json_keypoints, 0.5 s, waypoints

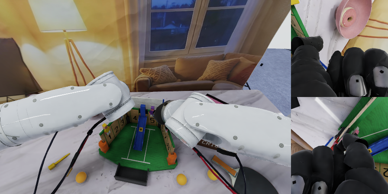R 474 -90 179, 1 -23 -97, -100 -7 1, 13, tips -50 -118 188, -40 -138 195, -50 -116 104, -25 -109 113, -14 -106 107. L 546 132 221, 10 39 -92, 99 -4 9, 30, tips -22 118 209, -9 146 209, -23 116 122, -2 109 119, 11 106 111. Camera 164 -9 619, 72 1 -69, 0 -100 -2
{"right": {"points": [473.0, -62.2, 295.6, 490.6, -88.6, 178.7, 458.1, -90.9, 178.9], "thumb": [-49.9, -118.5, 188.1], "index": [-39.8, -138.2, 194.9], "middle": [-49.9, -116.0, 103.8], "ring": [-25.5, -108.8, 112.9], "little": [-14.1, -106.5, 107.4]}, "left": {"points": [533.5, 85.6, 330.6, 570.5, 131.1, 222.9, 520.8, 133.0, 218.2], "thumb": [-22.3, 118.4, 208.6], "index": [-9.3, 146.0, 208.7], "middle": [-23.3, 116.4, 121.8], "ring": [-2.4, 109.5, 119.3], "little": [11.2, 106.1, 111.4]}}

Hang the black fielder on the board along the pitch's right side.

{"right": {"points": [474.9, -64.4, 287.7, 486.3, -91.0, 170.8, 466.4, -92.5, 170.9], "thumb": [-50.0, -118.3, 188.2], "index": [-39.9, -138.4, 195.1]}, "left": {"points": [533.6, 85.4, 330.7, 571.4, 130.8, 223.2, 520.1, 132.9, 218.4], "thumb": [-21.5, 118.6, 208.4], "index": [-8.8, 145.0, 208.1]}}
